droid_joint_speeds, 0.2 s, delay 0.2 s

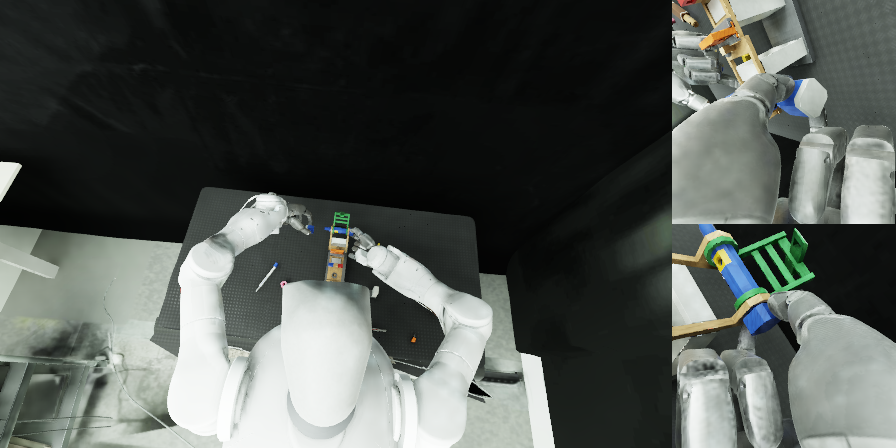R joints 74 -34 -12 74 44 -26 -4, 556 -46 116, 63 77 -5, 8 0 100, 22, tips -41 -82 195, -39 -111 195, -21 -77 97, -3 -80 91, 17 -87 79. L joints 88 -22 -28 46 -48 20 5, 548 113 121, -38 -49 -79, 88 9 -47, 22, tips -42 85 193, -42 115 194, -20 80 100, 0 82 92, 19 85 84. Camera 52 -12 1242, 43 2 -90, 10 -99 2

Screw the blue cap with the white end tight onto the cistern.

[0.00, 0.00, 0.00, 0.00, 0.00, 0.00, 0.00, 1.00, 0.000, 0.000, 0.000, 0.000, 0.000, 0.000, 0.000, 0.000, 0.000, 0.000, 0.000, 0.000, 0.000, 0.000, 0.000, -0.08, 0.10, -0.01, -0.16, -0.01, -0.01, 0.03, 1.00, 0.000, 0.000, 0.000, 0.000, 0.000, 0.000, 0.000, 0.000, 0.000, 0.000, 0.000, 0.000, 0.000, 0.000, 0.000]
